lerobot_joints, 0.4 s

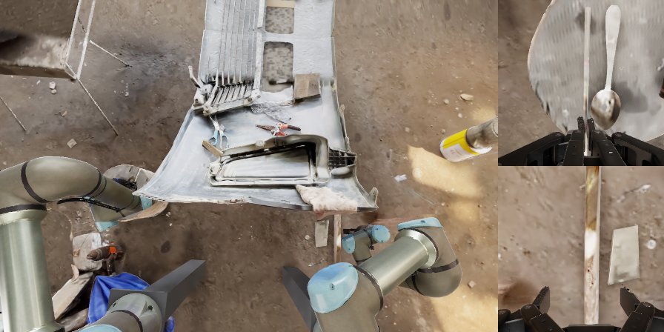R joints 23 31 69 -190 -90 -67, 275 -593 210, -1 0 -100, 0 100 0, 87. L joints 114 5 93 -199 -102 42, 438 566 418, 26 -10 -96, 31 95 -2, 6. Camera 286 -15 1715, 21 1 -98, 7 -100 0
{"right_j1.pos": 22.7, "right_j2.pos": 30.8, "right_j3.pos": 68.8, "right_j4.pos": -190.1, "right_j5.pos": -90.3, "right_j6.pos": -66.5, "right_grip.pos": 99, "left_j1.pos": 114.3, "left_j2.pos": 4.9, "left_j3.pos": 92.7, "left_j4.pos": -199.2, "left_j5.pos": -101.9, "left_j6.pos": 41.8, "left_grip.pos": 7}

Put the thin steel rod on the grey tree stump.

{"right_j1.pos": 22.7, "right_j2.pos": 30.8, "right_j3.pos": 68.8, "right_j4.pos": -190.1, "right_j5.pos": -90.3, "right_j6.pos": -66.5, "right_grip.pos": 100, "left_j1.pos": 115.5, "left_j2.pos": 7.9, "left_j3.pos": 93.4, "left_j4.pos": -203.2, "left_j5.pos": -101.2, "left_j6.pos": 42.7, "left_grip.pos": 0}
